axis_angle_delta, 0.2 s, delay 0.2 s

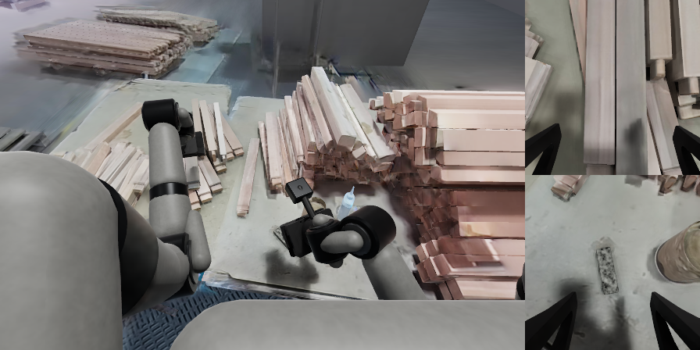R 386 -21 89, 53 26 -80, 44 -90 0, 60. L 623 289 117, 53 13 -84, 23 -97 0, 89. Base. Camera 62 61 602, 70 0 -71, 0 -100 1

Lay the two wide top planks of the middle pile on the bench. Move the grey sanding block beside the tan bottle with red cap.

right position: 0.3 0.0 -1.4; rotation: -0.80 0.57 0.19 1.9; gripper: 5.2
left position: 0.8 0.2 -1.0; rotation: -0.39 0.45 0.80 0.3
